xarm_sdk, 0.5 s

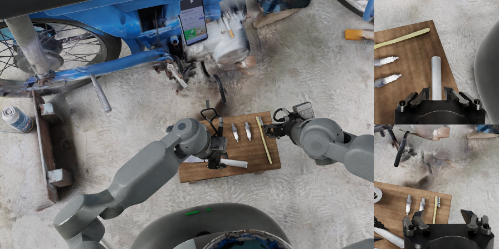R 416 -262 317, 42 9 -90, 20 -98 0, 74. L 340 -107 189, -11 -41 -91, -96 28 0, 27. Camera 116 55 1483, 27 -4 -96, -14 -99 0
right.set_servo_cartesian([415.6, -262.4, 317.1, 180.0, -25.4, 11.7])
right.set_gripper_position(647)
left.set_servo_cartesian([339.7, -106.6, 189.2, -179.9, -24.9, -106.1])
left.set_gripper_position(238)

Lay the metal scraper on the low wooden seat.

right.set_servo_cartesian([415.7, -262.4, 317.2, 179.9, -25.4, 11.7])
right.set_gripper_position(656)
left.set_servo_cartesian([340.8, -40.2, 257.7, -180.1, -34.4, -106.1])
left.set_gripper_position(263)
